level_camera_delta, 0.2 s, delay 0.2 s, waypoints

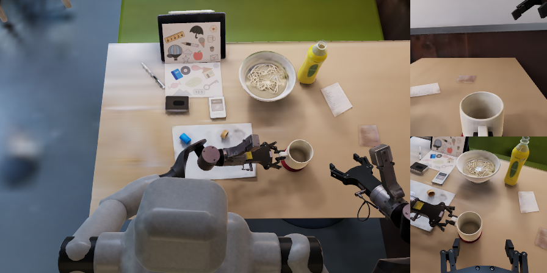R 404 1002 310, -31 58 75, 93 0 38, 71. L 264 1188 396, 97 23 12, 12 0 -99, 15. Camera 1262, 1 93 36, 100 -1 0

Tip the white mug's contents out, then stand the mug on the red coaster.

L500509498500500500485
